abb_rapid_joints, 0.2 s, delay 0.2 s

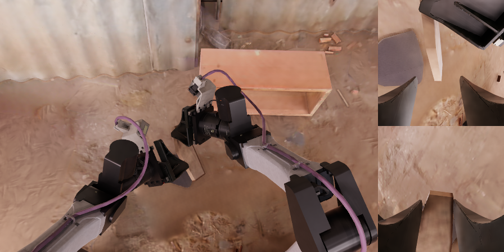R joints 22 99 51 12 -33 10, 354 23 98, 42 77 -48, 63 -63 -46, 41. L joints -25 68 22 13 18 -45, 254 32 95, 60 -61 -51, -10 -70 71, 57. Camera -1 6 864, 43 -1 -90, 0 -100 1
T_ROB_R: MoveAbsJ [22.2,98.9,51.3,12.4,-33.2,10.4], vmax, fine, tool0;
T_ROB_R: g_MoveTo 40.7;
T_ROB_L: MoveAbsJ [-24.5,67.7,22.2,13.1,18.0,-45.0], vmax, fine, tool0;
T_ROB_L: g_MoveTo 56.5;

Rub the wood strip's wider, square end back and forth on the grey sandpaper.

T_ROB_R: MoveAbsJ [22.0,96.5,51.2,13.0,-36.1,9.3], vmax, fine, tool0;
T_ROB_R: g_MoveTo 0.0;
T_ROB_L: MoveAbsJ [-25.3,68.4,20.7,15.0,19.3,-46.7], vmax, fine, tool0;
T_ROB_L: g_MoveTo 55.9;
